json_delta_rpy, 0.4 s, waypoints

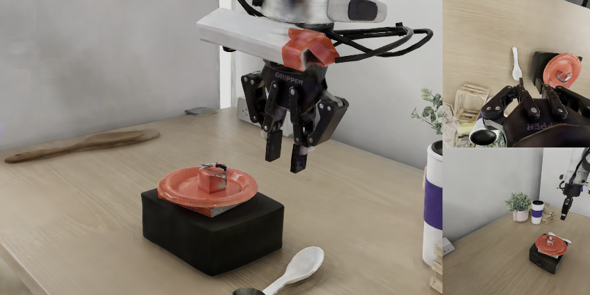R 613 -20 170, 2 11 -99, -14 98 11, 35. Camera 103 -537 426, 59 74 -32, 78 -62 0

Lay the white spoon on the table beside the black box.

{"arm": {"position": {"x": -6.0, "y": -3.1, "z": -0.1}, "rotation": {"roll": -1.7, "pitch": 1.4, "yaw": 0.5}}}
